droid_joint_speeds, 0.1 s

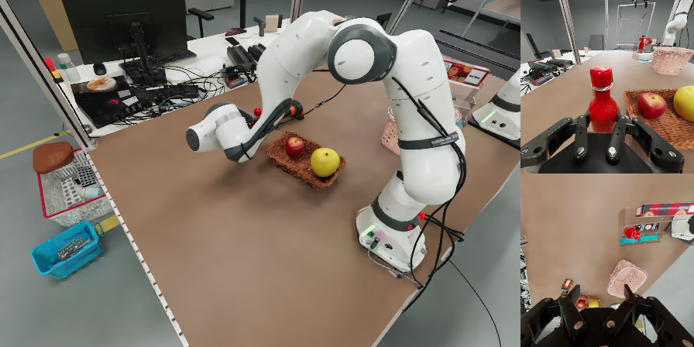R joints 2 -7 21 -105 24 97 86, 439 -223 455, -15 35 -93, -92 -38 0, 88. L joints 18 39 15 -106 -67 93 149, 562 605 108, 18 -89 -41, -98 -19 0, 51. Camera -45 1149 768, 47 -46 -75, -63 -77 7

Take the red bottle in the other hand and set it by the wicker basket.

[0.00, 0.00, 0.00, 0.00, 0.00, 0.00, 0.00, 0.00, 0.01, 0.06, -0.01, 0.03, -0.01, 0.02, 0.03, 0.86]
